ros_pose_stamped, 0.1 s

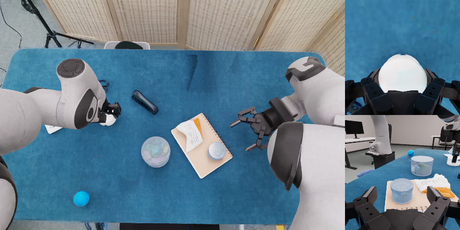R 445 -257 93, -45 87 -20, 89 46 0, 85. L 544 226 32, 0 -1 -100, -1 100 -1, 74. Camera 212 -27 884, 37 0 -93, 1 -100 1
right_pose: {position: {x: 0.4448, y: -0.2575, z: 0.0925}, orientation: {x: -0.403, y: -0.662, z: -0.327, w: 0.540}}
right_gripper: {position: 0.0850}
left_pose: {position: {x: 0.5441, y: 0.2262, z: 0.0317}, orientation: {x: 0.005, y: -1.000, z: 0.003, w: 0.002}}
left_gripper: {position: 0.0735}

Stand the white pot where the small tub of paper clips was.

right_pose: {position: {x: 0.4447, y: -0.2573, z: 0.0927}, orientation: {x: -0.403, y: -0.662, z: -0.328, w: 0.540}}
left_pose: {position: {x: 0.5444, y: 0.2263, z: 0.0314}, orientation: {x: 0.005, y: -1.000, z: 0.003, w: 0.002}}
left_gripper: {position: 0.0386}
